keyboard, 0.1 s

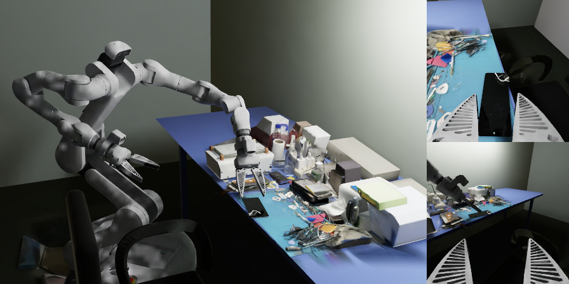R -255 707 1582, 86 37 -35, -37 0 -93, 119. L 155 788 1561, 13 74 -66, -98 0 -19, 79. Camera 841, 0 34 94, 100 0 0

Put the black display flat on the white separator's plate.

R> x1 L> f2 s1
